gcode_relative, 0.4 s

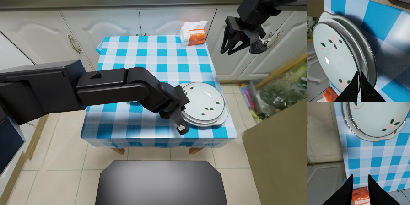R 596 -217 169, 1 17 -99, 0 99 17, 25. L 444 -73 52, 21 -58 -78, -26 74 -62, 4. Base. Camera 218 26 489, 49 1 -87, 0 -100 -1

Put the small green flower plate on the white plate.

T1 G91 G1 X0.0 Y0.0 Z0.0 A0.0 B0.0 C0.0 S25.3
T2 G91 G1 X-4.7 Y0.2 Z4.3 A0.5 B0.4 C0.0 S17.2
